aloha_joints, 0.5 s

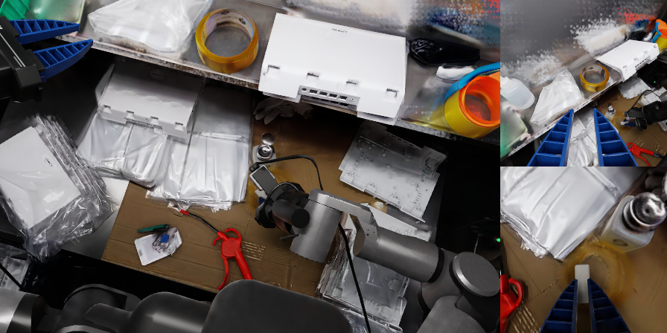R joints -60 -41 64 -118 -48 71 -59, 339 31 64, 27 40 -88, 83 -56 0, 12. L joints -115 116 -56 -93 -50 -79 -79, 364 307 596, 71 -50 -50, -57 -82 0, 26. Camera 135 14 1062, 26 7 -96, 27 -96 0
[-2.000, 2.030, -0.978, -1.619, -0.869, -1.377, -1.383, 0.25, -1.047, -0.711, 1.115, -2.057, -0.843, 1.234, -1.035, 0.12]

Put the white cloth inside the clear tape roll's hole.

[-2.000, 2.030, -0.978, -1.619, -0.869, -1.377, -1.383, 0.25, -1.161, -0.678, 1.023, -2.136, -0.908, 1.386, -0.886, 0.00]
